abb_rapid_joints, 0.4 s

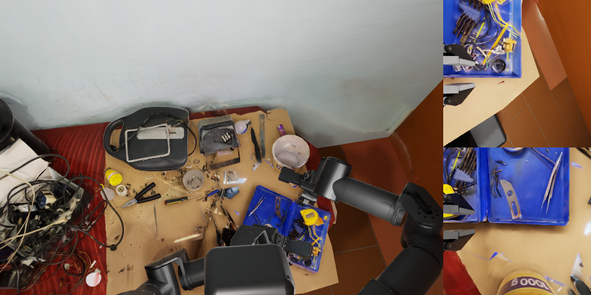R joints -73 -53 100 -101 -47 59 25, 418 -271 80, 4 10 -99, 91 -42 0, 22. L joints -23 3 -75 -101 -32 53 -66, 205 -196 84, -20 -49 -85, -92 38 0, 26. Camera 43 43 1292, 45 -2 -89, -4 -100 0
T_ROB_R: MoveAbsJ [-72.7,-53.2,99.9,-100.7,-46.9,58.8,24.9], vmax, fine, tool0;
T_ROB_R: g_MoveTo 22.5;
T_ROB_L: MoveAbsJ [-22.6,3.1,-74.9,-100.8,-31.9,53.2,-66.2], vmax, fine, tool0;
T_ROB_L: g_MoveTo 25.8;

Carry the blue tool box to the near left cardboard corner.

T_ROB_R: MoveAbsJ [-74.6,-54.1,102.1,-100.5,-51.6,58.4,21.7], vmax, fine, tool0;
T_ROB_R: g_MoveTo 21.8;
T_ROB_L: g_MoveTo 25.1;
